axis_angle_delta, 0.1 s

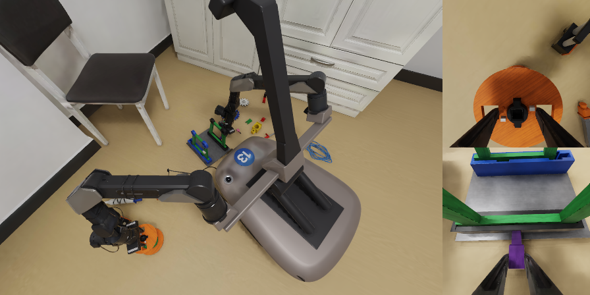R 331 -112 30, 1 31 -95, 100 -9 -2, 21. L 139 607 127, -8 -14 -99, 90 -43 -1, 52. Camera -182 429 1061, 38 -38 -85, -71 -71 0

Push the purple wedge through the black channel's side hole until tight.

right position: 0.2 1.0 0.3; rotation: 0.72 -0.60 0.34 0.4; gripper: 1.0
left position: 0.0 0.0 0.0; rotation: 0.85 -0.23 -0.47 0.1; gripper: 1.0
